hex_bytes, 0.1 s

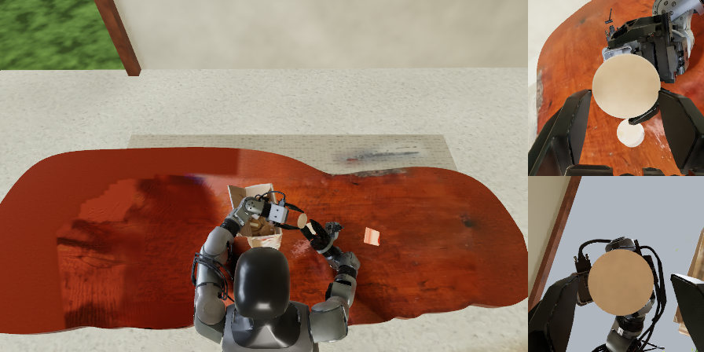R 123 938 452, -63 -54 56, -47 84 28, 64. L 98 925 459, 92 36 -14, -30 45 -84, 49. Camera 1117, -1 82 57, 100 2 0

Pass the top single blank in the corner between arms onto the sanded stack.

7EE80380D8008008003C480080080080080080076A
